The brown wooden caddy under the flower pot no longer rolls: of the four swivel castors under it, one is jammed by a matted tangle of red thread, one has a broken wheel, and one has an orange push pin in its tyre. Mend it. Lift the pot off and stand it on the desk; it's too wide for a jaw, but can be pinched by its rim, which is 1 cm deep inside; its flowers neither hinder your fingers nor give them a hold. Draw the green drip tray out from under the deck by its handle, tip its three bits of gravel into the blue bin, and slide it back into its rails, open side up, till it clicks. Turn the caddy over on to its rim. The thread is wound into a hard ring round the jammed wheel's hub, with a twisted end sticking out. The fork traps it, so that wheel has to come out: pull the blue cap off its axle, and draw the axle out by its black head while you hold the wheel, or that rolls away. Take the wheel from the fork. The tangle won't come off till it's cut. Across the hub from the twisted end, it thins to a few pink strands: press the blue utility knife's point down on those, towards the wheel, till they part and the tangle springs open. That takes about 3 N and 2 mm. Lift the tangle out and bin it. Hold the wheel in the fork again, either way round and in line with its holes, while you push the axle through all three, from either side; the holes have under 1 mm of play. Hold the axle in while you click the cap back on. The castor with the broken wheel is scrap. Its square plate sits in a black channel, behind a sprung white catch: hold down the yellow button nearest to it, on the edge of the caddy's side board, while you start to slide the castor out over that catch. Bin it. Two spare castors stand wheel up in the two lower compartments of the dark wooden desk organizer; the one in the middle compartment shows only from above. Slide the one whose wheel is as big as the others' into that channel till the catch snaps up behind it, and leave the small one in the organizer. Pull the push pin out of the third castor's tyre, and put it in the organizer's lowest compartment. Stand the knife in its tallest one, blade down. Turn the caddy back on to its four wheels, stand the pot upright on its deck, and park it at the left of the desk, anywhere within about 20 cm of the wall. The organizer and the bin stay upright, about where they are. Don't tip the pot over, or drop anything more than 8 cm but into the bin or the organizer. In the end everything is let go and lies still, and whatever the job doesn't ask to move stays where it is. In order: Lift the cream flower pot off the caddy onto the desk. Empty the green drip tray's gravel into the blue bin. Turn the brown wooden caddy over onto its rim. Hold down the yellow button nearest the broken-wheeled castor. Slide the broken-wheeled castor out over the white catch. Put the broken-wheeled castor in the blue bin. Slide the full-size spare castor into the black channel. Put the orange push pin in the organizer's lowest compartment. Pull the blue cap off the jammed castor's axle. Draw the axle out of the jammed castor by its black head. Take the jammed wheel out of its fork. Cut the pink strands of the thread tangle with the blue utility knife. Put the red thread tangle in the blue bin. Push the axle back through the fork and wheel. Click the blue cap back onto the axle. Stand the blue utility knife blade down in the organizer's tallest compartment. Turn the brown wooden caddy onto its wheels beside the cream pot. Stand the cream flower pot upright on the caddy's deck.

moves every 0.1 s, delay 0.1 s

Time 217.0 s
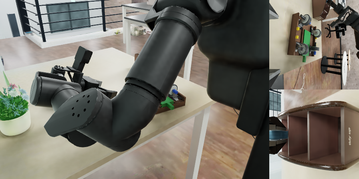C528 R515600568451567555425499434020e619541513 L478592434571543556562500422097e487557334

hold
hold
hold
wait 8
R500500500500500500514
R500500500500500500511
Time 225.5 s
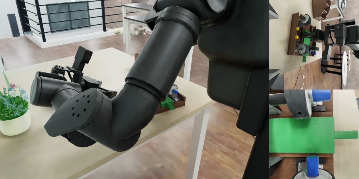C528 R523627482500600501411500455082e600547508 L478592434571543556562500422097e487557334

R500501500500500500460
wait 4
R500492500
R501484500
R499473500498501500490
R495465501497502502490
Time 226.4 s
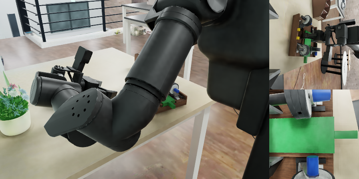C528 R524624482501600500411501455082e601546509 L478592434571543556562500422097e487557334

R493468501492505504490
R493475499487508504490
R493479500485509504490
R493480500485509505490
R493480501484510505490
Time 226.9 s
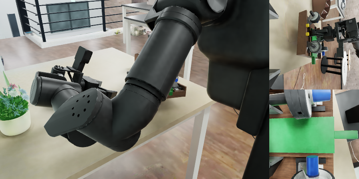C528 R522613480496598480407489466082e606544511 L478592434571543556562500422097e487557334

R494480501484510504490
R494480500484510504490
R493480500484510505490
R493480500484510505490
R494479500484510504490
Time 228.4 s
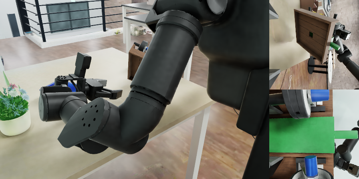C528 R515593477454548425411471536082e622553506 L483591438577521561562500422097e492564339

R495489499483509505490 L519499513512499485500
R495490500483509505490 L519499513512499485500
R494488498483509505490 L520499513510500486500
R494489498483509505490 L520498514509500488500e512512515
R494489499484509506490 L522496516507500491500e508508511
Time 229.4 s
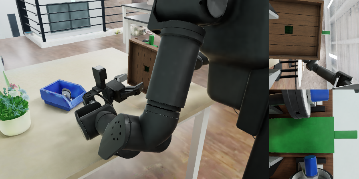C528 R511588475427500431431492572082e629565494 L503588453576481562563501423097e505577351

R498492501495502503490 L509498506
R497490501495503503490 L509498507
R497490501495503503490 L510498507
R498489500495502504490 L508498505
R498489500496502504490 L507498505
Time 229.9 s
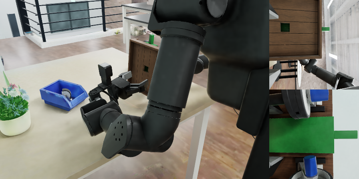C528 R510587475424493435435498576082e629567491 L507587456576480562563500422097e506577351

R498491501497502503490 L506499504
R498491502497502503490 L506499504
R497490502496502503490 L506498505
R498491501497502503490 L505498504
R498492501 L503499502
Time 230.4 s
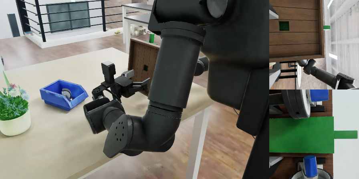C528 R510587475422488438438502578082e629568490 L510586458576480562563500422097e507578352

R499491501
R498491502
R499491502
R499491502
R499491502
R499492502
R499492502
R499493501
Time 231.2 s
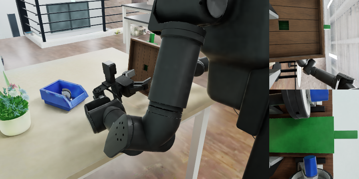C528 R510586475422487439438501579082e630568489 L510586458576480562563500422097e507578352

R499494500
R499494500
R499494501 L510498507499501500500
R499494501 L517496513
R499494500 L519494513500502500500
R499494500 L512496507
R499494501 L509497506
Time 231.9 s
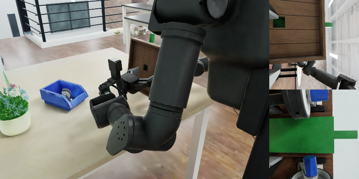C528 R510586475422487439438501579082e630568489 L516585462577481561562500421097e508579354

R499494501 L509498507
R499494500 L509497507
R499494500 L507497505
R499494501 L506498504
R499494501 L506499504
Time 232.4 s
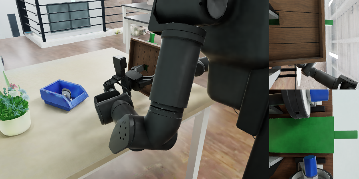C528 R510586475422487439438501579082e630568489 L520584465577481561562500421097e509579355

R499494500 L505499504
R499494500 L505499504
R499494501 L504499503
R499494501 L503499501
R499494500
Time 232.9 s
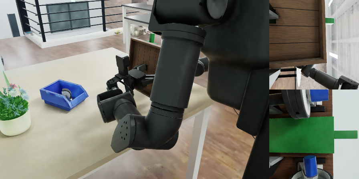C528 R510586475422487439438501579082e630568489 L522583467577481561562500421097e510580356

R499494500 L500500500500500500473
R499494501 L500501500500500500473
R499494501 L500501500500500500479
R499494499 L501500500500501500487
R499494499 L501500500500501500487
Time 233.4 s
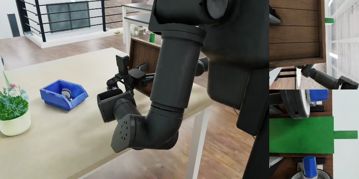C528 R510586475422487439439501579082e630568489 L522583467577481561562500421084e510580356

R499495499 L501500499500500500486
R499495499
R499495499
R499495499
R499495499
R499495499
R499495499
R499495499
R499495499
R499495499500500501516
R499495499500500501516
R499496499500500501514
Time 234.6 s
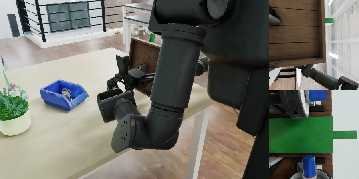C528 R509585475422486439438501579087e630568489 L523583467577481560562500421084e510580356

R501501500500499499505 L498498502
R501502500 L497499502
L497499501
R501502500 L497499501
R512504508 L497499501
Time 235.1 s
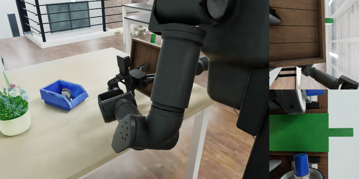C528 R509584475422486439438500579096e630568490 L523584467578481560561499421084e510580356

R523506517 L497499501
R531508525 L491501497
R531512526 L486501493
R529514523 L486499491
R528513522 L481500485500500500490
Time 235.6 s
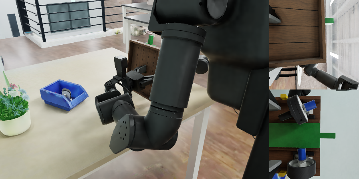C528 R520584483423484438437499578097e635566491 L520585465577482561561499421084e509579355

R528512522 L474502479499500501490
R521512517e510499496 L478502484
R519511515e508500495 L479500484496498505490
R522511516 L476499479493498508490
R520511516 L477498481494498508490
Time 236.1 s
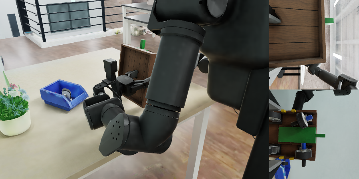C528 R531586492423484438437499578097e640564490 L510587456577489562562497422084e504575349

R511509509 L479498481493498508490
R504507502 L477498477491498509490
R503506501 L478498480493498509490
R503506501 L480498481493498508490
R503506501 L477499478491498509490
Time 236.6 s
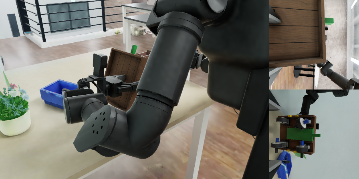C528 R534587495423485438438499578097e641564490 L498588446575510565566495425084e496565337

R503506501 L478498481493498509490
R503506501 L479498481493498509490
R502505500 L477499477491498510490
R501503500 L478499481492498509490e496482486
L479498481493498509490e498484487
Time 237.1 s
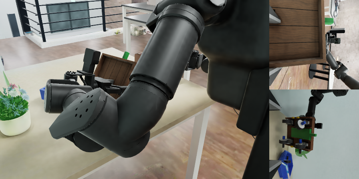C528 R534588495422486439438500578097e641563490 L487590435569533565570494429084e491554328

L477499478492498509490
L478499481492498509490
L478499480492498509490
L476499478491498510490
L478499481492498508490
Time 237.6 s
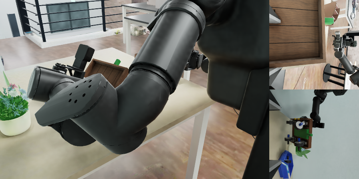C528 R535589495422486439438501578097e641563490 L476591425560552561573494432084e490546322

L479499481493498508490
L476500478491498510490
L477500481492498509490
L478501481493498508490
L475504478492498508490
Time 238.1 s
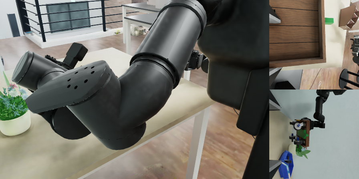C528 R535589495422486439438501578097e641563490 L464592413548570552577495436084e490540318

L475504480493498508490
L475505480493498508490
L474507478493498508490
L474508478493498507490
L474509478493498507490
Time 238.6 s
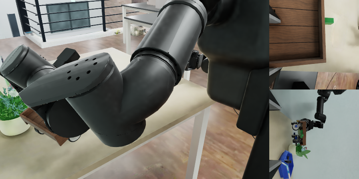C528 R535589495422486439438501578097e641563490 L453596403537582544580497439084e490537317

L473510478493498507490
L472511477494498507490
L483506487497499505490
L483506487496499505490
L478508483495499506490
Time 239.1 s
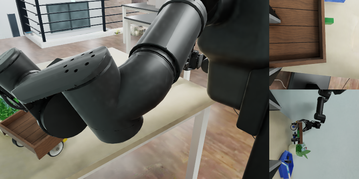C528 R535589495422486439438501578097e641563490 L442602393527589536581499442084e489535317

L474510480494498506490
L481507486496499505490
L489510492498500503490
L494513495499500502490
L495513496
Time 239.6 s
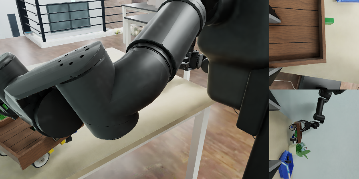C528 R535589495422486439438501578097e641563490 L434607386520593530582501443084e487534317

L494509499499500501490
L494507500
L495505500
L496504500500500501490
L496504500
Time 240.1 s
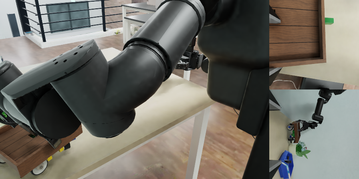C528 R535589495422486439438501578097e641563490 L433612384520594528582500443084e486534318

L496504500500500502490
L496504500
L497502501500500501514
L497500501500500501513
L498499501500500500511
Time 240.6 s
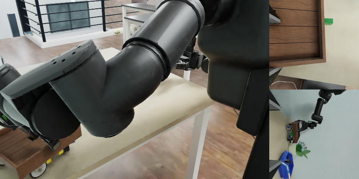C528 R535589495422486439438501578097e641563490 L431614384518594529582502443093e485534319

L500500499
hold
L500501498
L500501498
L500501498
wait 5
L500488500
L500476500
L493469508499497502492
